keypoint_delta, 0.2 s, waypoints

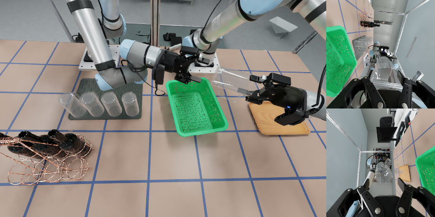R 174 357 364, 94 0 -34, -1 100 0, 88. L 308 359 315, -94 0 34, -4 -100 -9, 77. Camera 710, 5 86 50, 100 -6 0

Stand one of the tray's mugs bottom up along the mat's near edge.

R502500500499499499501499499 L498502500502538503498458495
